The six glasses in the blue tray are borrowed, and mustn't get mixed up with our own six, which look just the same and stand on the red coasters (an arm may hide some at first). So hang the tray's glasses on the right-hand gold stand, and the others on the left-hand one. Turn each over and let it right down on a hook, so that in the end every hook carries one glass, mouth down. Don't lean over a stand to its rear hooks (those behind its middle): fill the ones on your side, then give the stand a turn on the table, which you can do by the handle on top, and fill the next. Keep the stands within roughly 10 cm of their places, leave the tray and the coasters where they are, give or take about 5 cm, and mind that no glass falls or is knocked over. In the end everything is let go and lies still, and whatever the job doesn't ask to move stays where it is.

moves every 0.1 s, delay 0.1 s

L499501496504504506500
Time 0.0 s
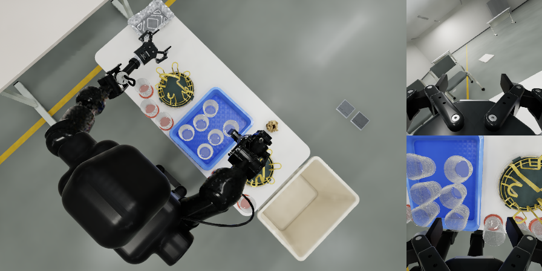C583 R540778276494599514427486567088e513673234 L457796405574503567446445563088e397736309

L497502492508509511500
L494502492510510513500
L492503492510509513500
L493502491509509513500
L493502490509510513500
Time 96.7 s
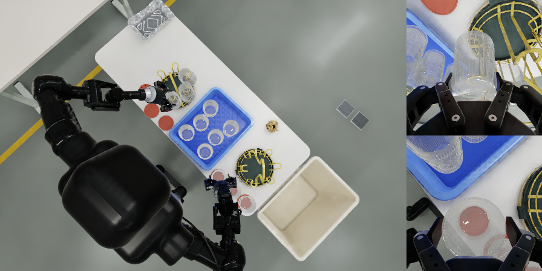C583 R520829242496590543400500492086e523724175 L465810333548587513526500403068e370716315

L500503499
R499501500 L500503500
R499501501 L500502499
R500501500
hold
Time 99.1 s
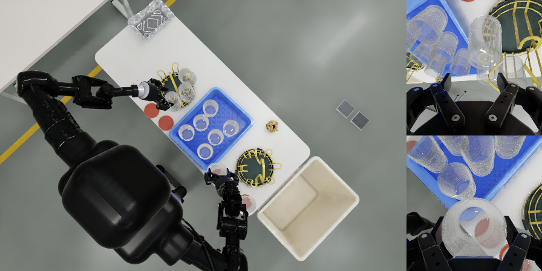C583 R517806252482583553402478501080e523713172 L465793330556582504535480409078e363706315

R493458540509507514490 L513471492488494493500
R492460538509506514490 L511472493488495493500
R491462536510506515490 L510471492489495493500
R491465532510506515490 L507473492489495493500
R491466530510506515490 L506474492488495493500
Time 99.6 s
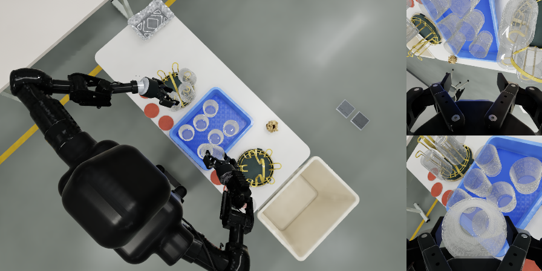C583 R513787270469567568413451508080e524713174 L472777325568573493540456420078e361702315

R491468528510506515490 L504476493488495492500
R491470526510506515490 L503477493489496492500
R491472523510506515490 L501480494489496492500
R492473522510505515490 L501480494489496492500
R492475521510505515490 L500483494488497492500
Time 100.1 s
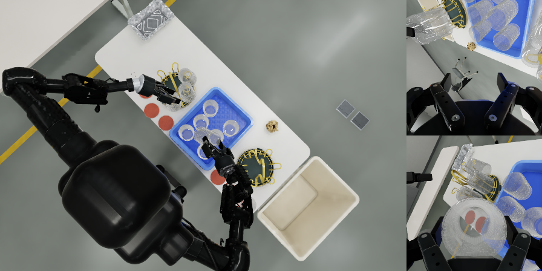C583 R508772283462545581431428507080e525717176 L475764322579559485537433435078e359698313

R492475520511506515490 L500483494488497491500
R492476518511505515490 L499484496489496491500
R492477517511505515490 L499485496489497491500
R494478517511506516490 L500486496489497491500
R494479516510505516490 L501486496488496491500
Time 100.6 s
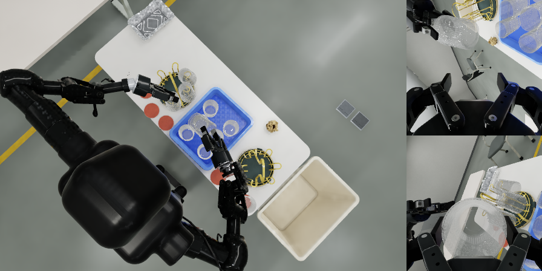C583 R504761292462518591454411499080e524724179 L476754318589540478526416453078e357697312

R494480515510505515490 L501486496489497491500
R494479514511505515490e490527505 L501488497490497492500
R494480514511505516490e488530505 L502489498490497492500
R496481514511506516490 L502488497489498491500
R497482513511506516490 L502489497489498491500
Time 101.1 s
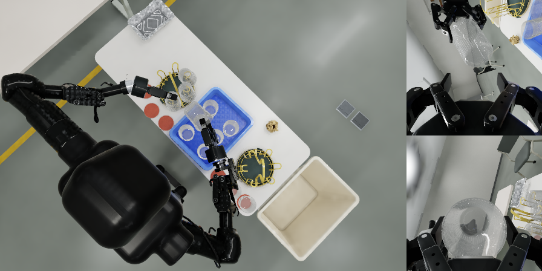C583 R501752300470492595479403485080e520736181 L477747316595520477513405471078e356701309

R497481512511505516490 L502490497490497492500e496519486
R498488507507503509490 L501495498494498496500e496514488
R499494502503501503490e492510501 L499502498497499499500
R501496500e495506499
R501496500
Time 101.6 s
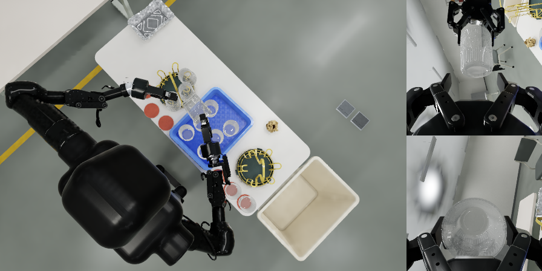C583 R500747304478477595494403476080e516744184 L478743315597508478504402482078e355706306

R501497501
R500497501
R500497500
R500497500
hold
hold
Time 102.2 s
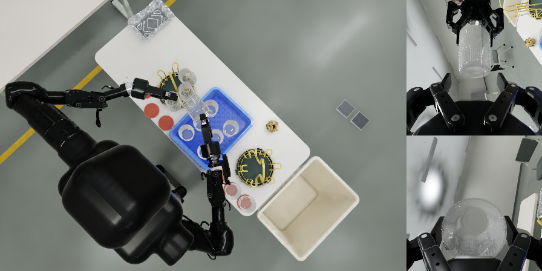C583 R500747304478477595495403475080e515745184 L478743315597508478504402482078e355707306

hold
L513501497
L523501494
L520498494
L516497495
L515500496
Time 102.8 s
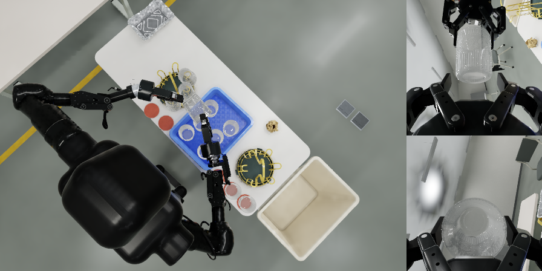C583 R500746304478477595495403475080e515745184 L484744314597509478505402482078e358712305

L515499496e506517495
L512499497e505515494
L507500498
L506501498
L507501499
